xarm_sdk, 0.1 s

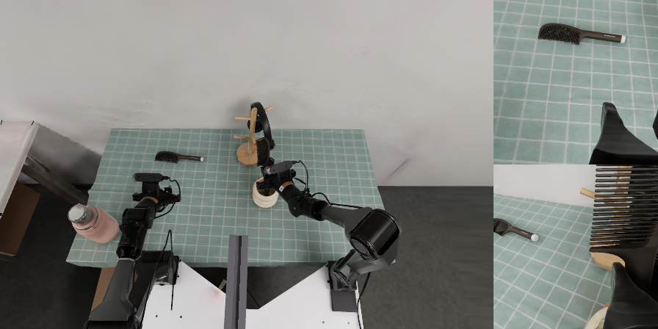R 324 -42 205, 76 46 -47, 45 -88 -14, 20. L 224 302 227, 68 1 -73, 1 -100 0, 34. Camera -131 20 1099, 47 1 -88, 3 -100 1
right.set_servo_cartesian([324.1, -41.7, 205.2, -162.7, -60.8, 11.8])
right.set_gripper_position(166)
left.set_servo_cartesian([223.7, 302.1, 227.4, -179.9, -42.9, 0.4])
left.set_gripper_position(287)

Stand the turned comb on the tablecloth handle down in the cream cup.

right.set_servo_cartesian([340.2, -37.6, 210.6, -159.9, -65.3, 6.9])
right.set_gripper_position(69)
left.set_servo_cartesian([223.9, 301.9, 227.4, -180.0, -43.0, 0.3])
left.set_gripper_position(293)
